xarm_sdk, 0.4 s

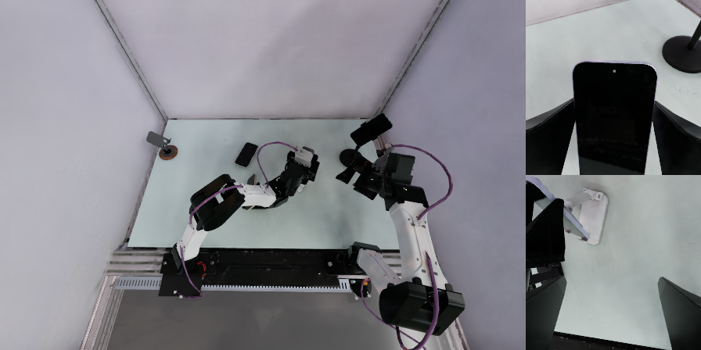R 255 -281 185, 70 22 -68, -24 -82 -51, 86. L 379 -153 137, 87 -49 -9, -49 -87 4, 71. Camera -116 13 856, 51 2 -86, 1 -100 -2
right.set_servo_cartesian([255.0, -281.2, 184.6, -143.1, -31.4, -37.5])
right.set_gripper_position(850)
left.set_servo_cartesian([378.7, -152.5, 136.9, 153.4, -84.4, -3.0])
left.set_gripper_position(702)

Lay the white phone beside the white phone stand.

right.set_servo_cartesian([255.1, -281.3, 184.8, -143.0, -31.4, -37.5])
left.set_servo_cartesian([381.6, -155.5, 173.3, 152.7, -84.5, -2.2])
left.set_gripper_position(502)
